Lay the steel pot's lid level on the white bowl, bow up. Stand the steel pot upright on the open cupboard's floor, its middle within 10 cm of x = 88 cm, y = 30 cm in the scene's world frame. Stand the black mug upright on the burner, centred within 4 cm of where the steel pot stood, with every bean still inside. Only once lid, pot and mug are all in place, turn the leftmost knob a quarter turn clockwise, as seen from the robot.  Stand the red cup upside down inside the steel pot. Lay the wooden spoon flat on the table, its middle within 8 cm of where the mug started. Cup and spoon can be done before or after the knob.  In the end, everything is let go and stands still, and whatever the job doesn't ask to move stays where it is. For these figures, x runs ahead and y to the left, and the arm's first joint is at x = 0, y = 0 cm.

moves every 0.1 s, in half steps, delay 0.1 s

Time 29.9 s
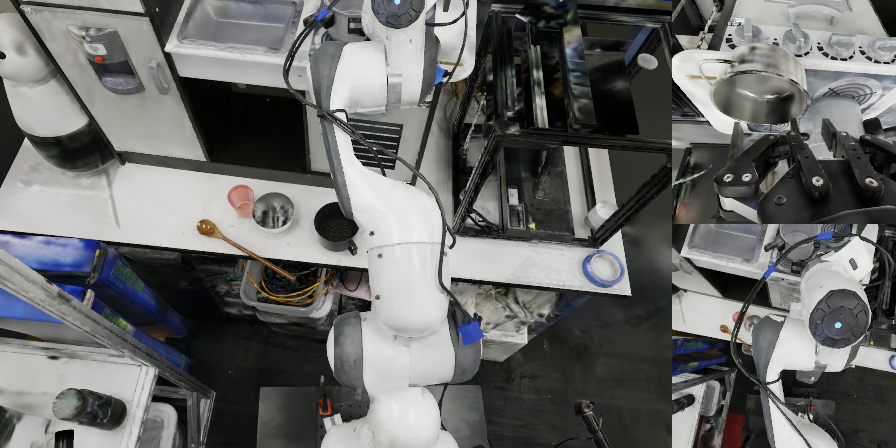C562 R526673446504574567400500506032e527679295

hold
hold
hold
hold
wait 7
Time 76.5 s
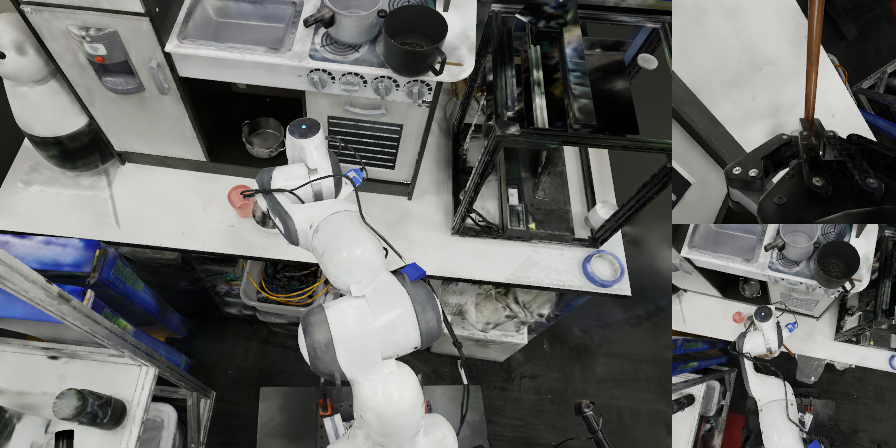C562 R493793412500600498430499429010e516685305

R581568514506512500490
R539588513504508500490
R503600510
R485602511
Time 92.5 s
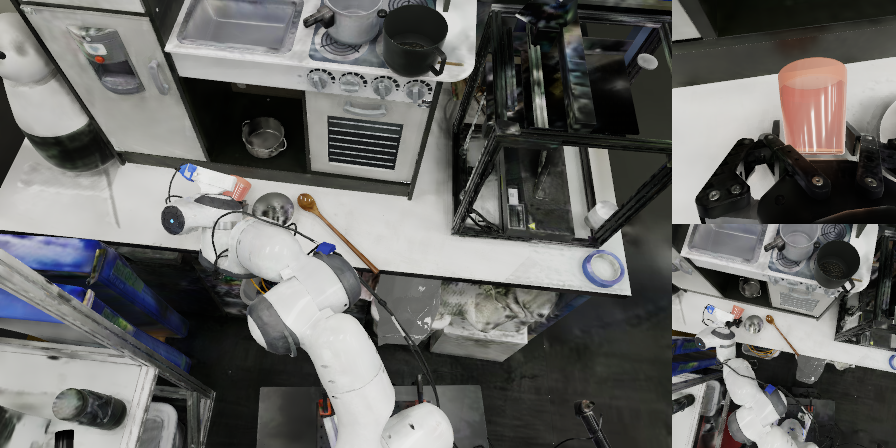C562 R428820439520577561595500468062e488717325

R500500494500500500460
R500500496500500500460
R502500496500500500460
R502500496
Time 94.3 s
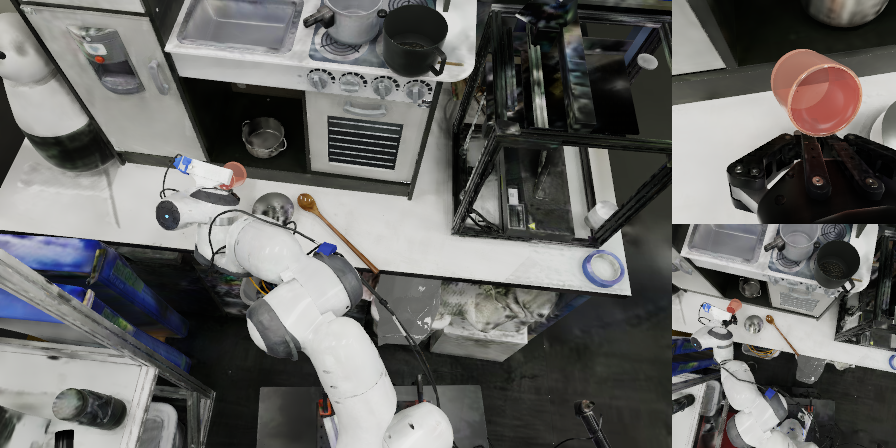C562 R426811440520575563595502468000e489713322

hold
hold
R500508500500500500506
R500514500500500500506
R498520498500500500510
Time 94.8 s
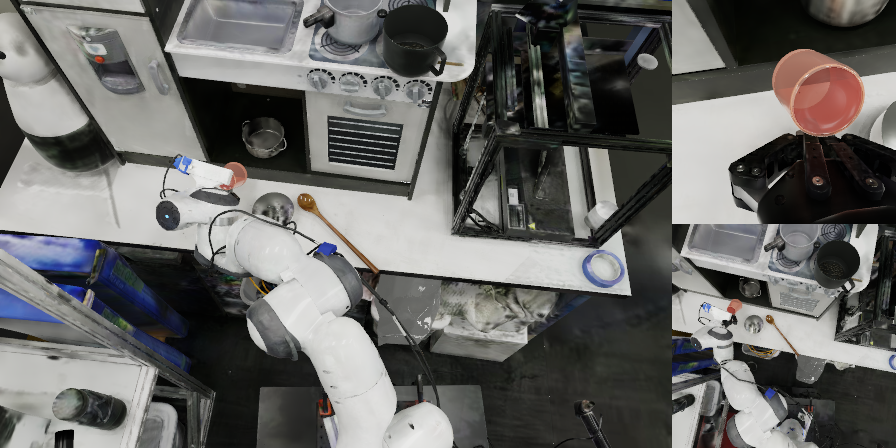C562 R427811439520576563595502468006e489713322

R498524500498500500505
R496526500498500500511
R494528502500502500506
R492528501500502500511
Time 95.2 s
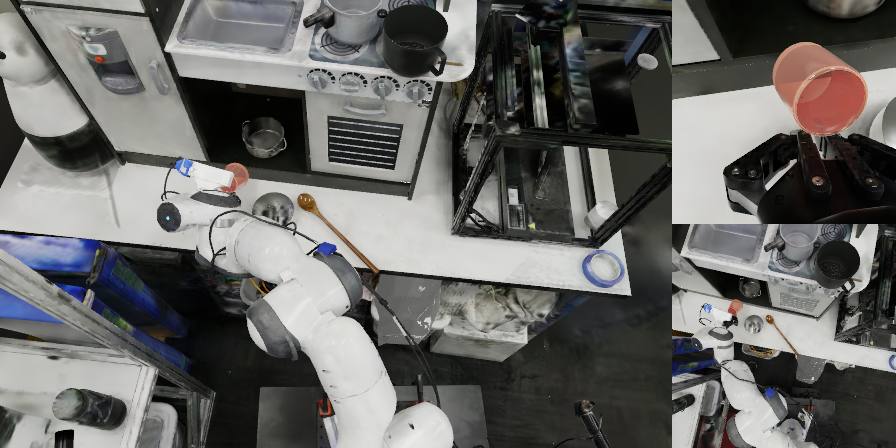C562 R427814438520576561595500468018e489714323

R492528501500502500506
R490524501500502500515
R488522501500502500511
R486516501502502502518
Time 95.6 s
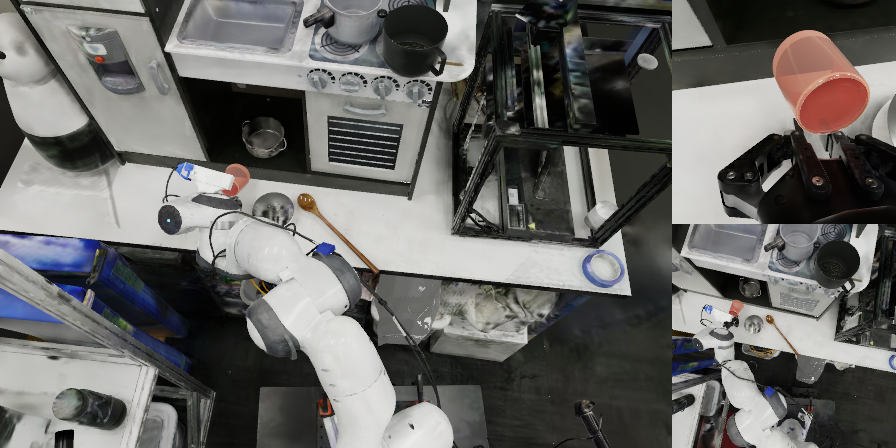C562 R427817437521577561595499469032e488715323

R484512501502502502510
R484508499502502502517
R484508499502502502508
R484506499502502502515
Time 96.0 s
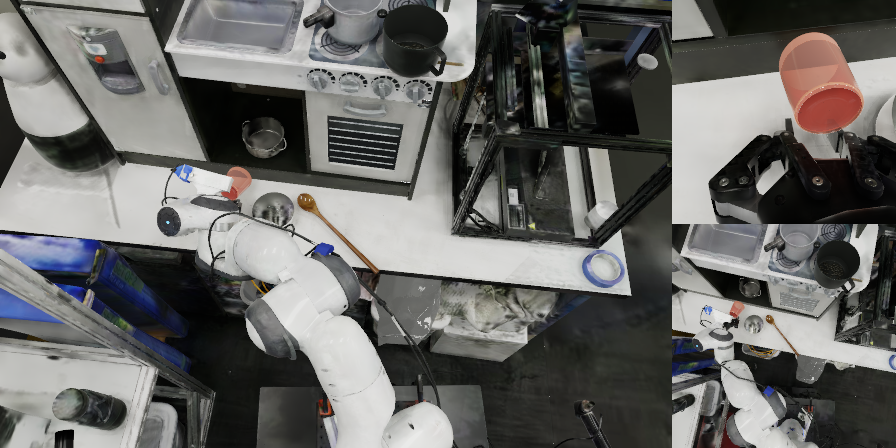C562 R426818436520577560595499469051e488715323

R486508497502504500507
R486508495502504500514
R486508495502504500508
R488506495502504500515
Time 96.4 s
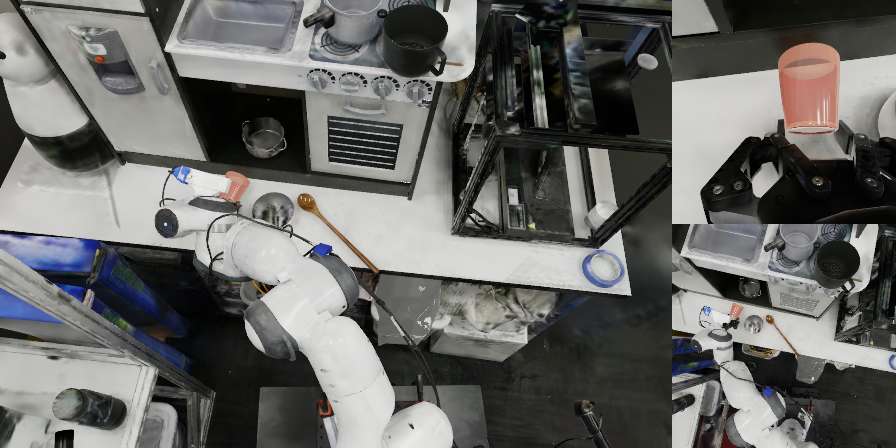C562 R424818435520577560595499469066e487715323

R490506495502504500508
R492506497502504500506
R494506500
R496506500
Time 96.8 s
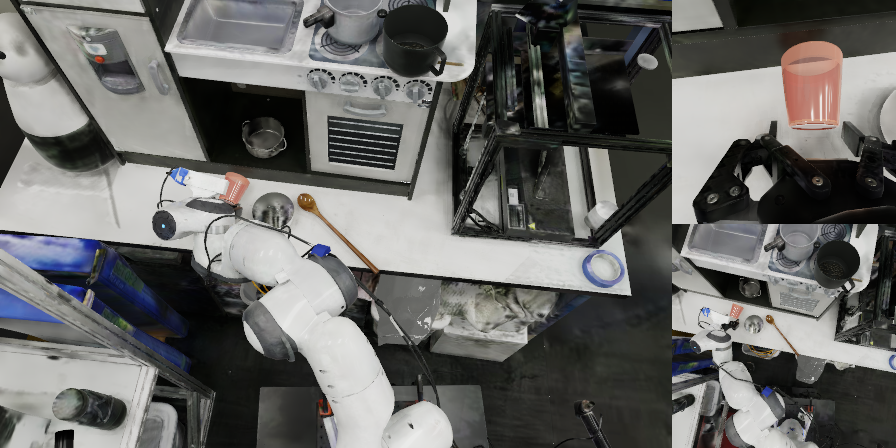C562 R423818434520577561595499469074e487715322

R498506502
R498506502
R496506502
R496504504
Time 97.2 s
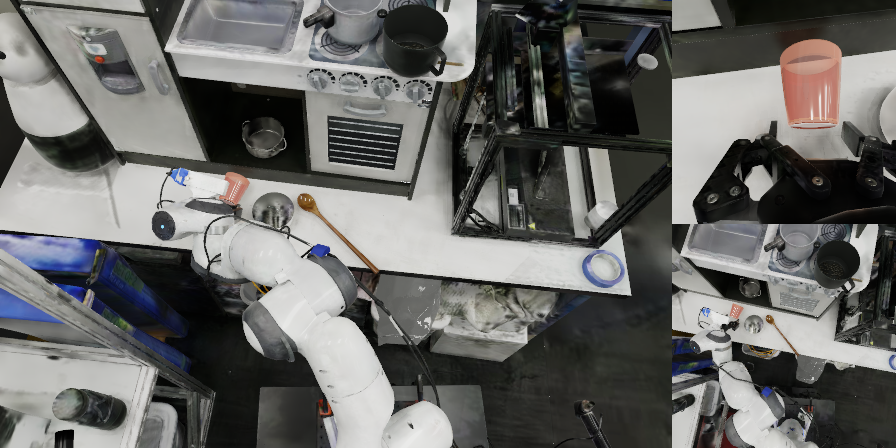C562 R424819434521577560595500468074e487715322

R496502506
R495500508
R497498508
R497498508
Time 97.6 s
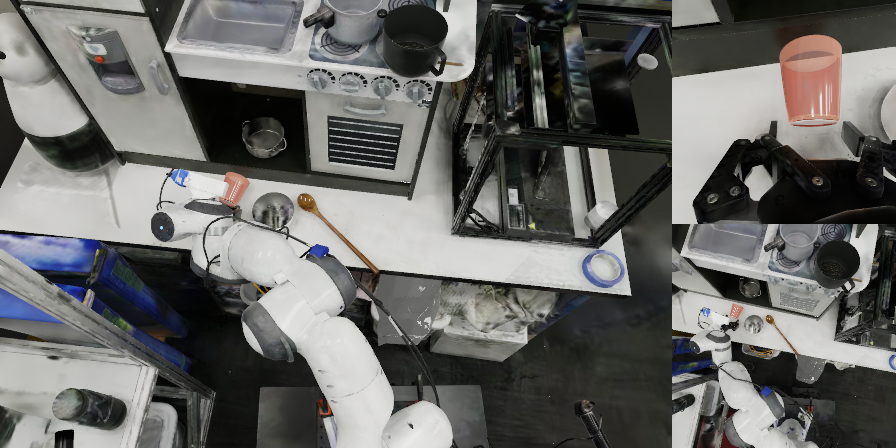C562 R423819434521577560594500467074e486716322

R498498506
hold
hold
hold
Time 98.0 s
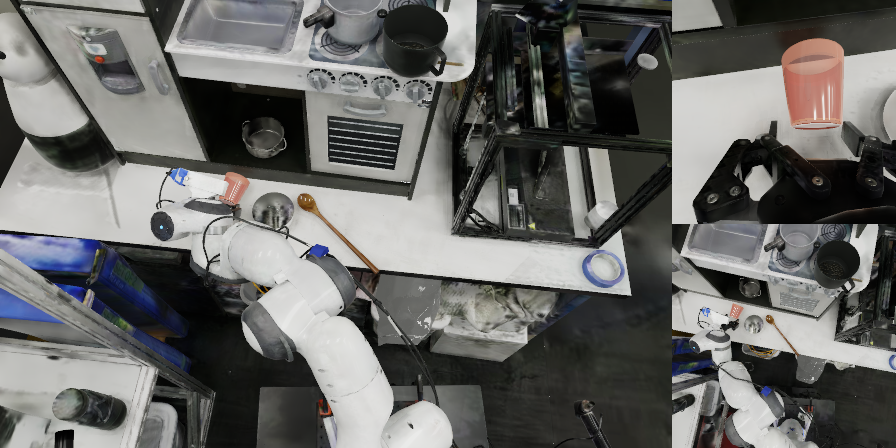C562 R423819435521577561594500467074e486716323

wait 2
R502500500496500502508
R504500502492500503508
R508500505481498507506
R510502507471498510500
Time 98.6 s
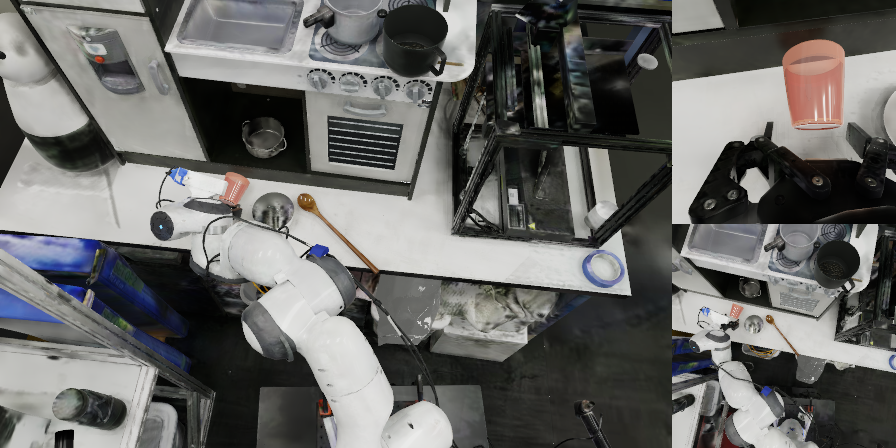C562 R423818435521577560594500467082e487716323

R513502511463498513500
R513502515457496515500
R511506517459496515500
R505510516463496513500
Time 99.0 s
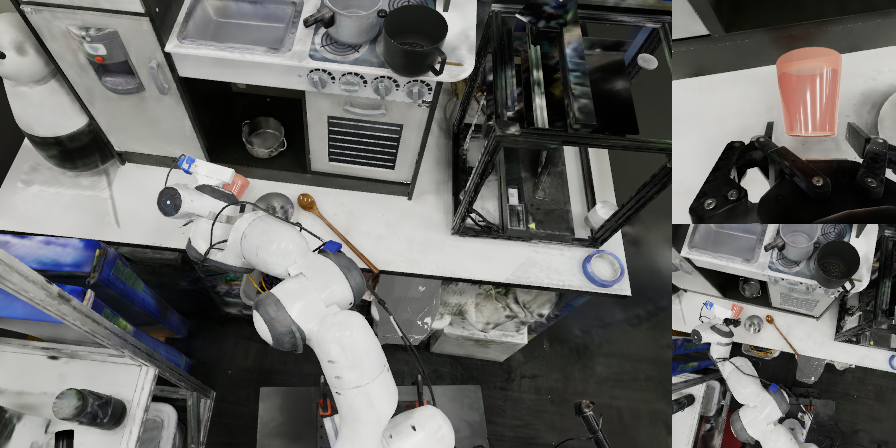C562 R426818437516589544594499467082e492719327

R499516516473496512500
R495520514479496509500
R493524514485496507500
R493524514490496505500
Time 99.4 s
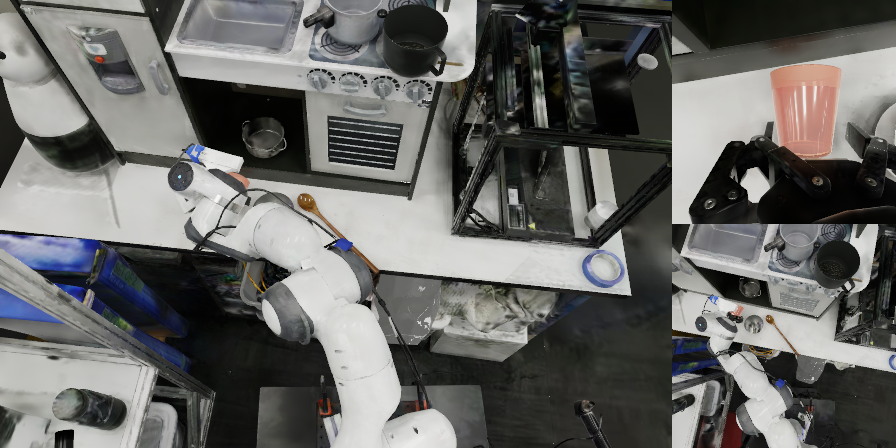C562 R428819440514592537594499467082e494722330

R491518509492496505500
R492510505494496506500
R490504499494496506500
R492500497494496506500
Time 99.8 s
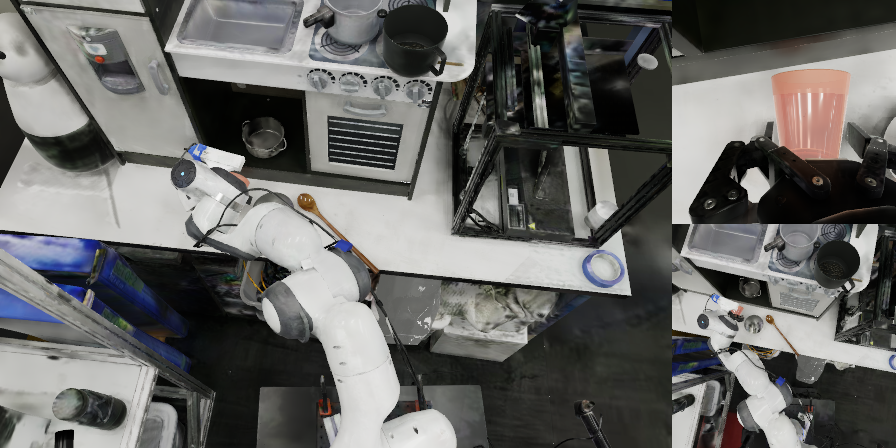C562 R428822441514592536594499467082e494725332

R492498495494496504500
R494500496494496504500
R496500498496496504500
hold
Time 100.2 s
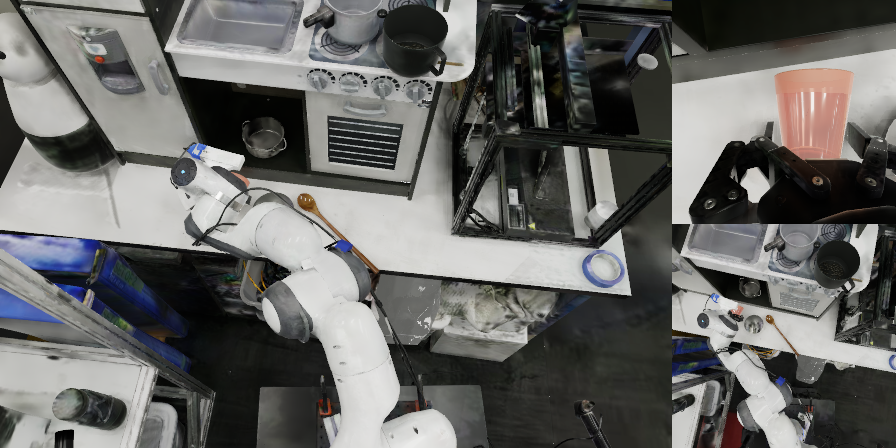C562 R427821441512593534595500469082e494726332

hold
hold
hold
hold
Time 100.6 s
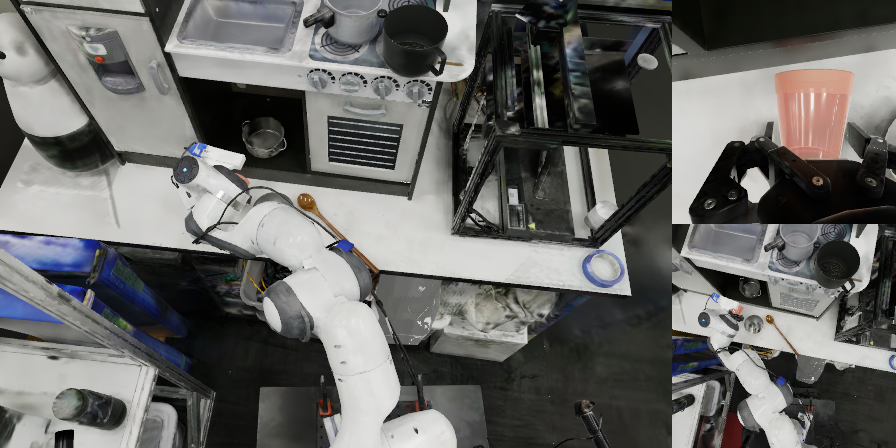C562 R427821441511594534595500469082e494726332

hold
R498500500500500500477
R498500500500500500477
R498500500500500500480
R498500502500500500490
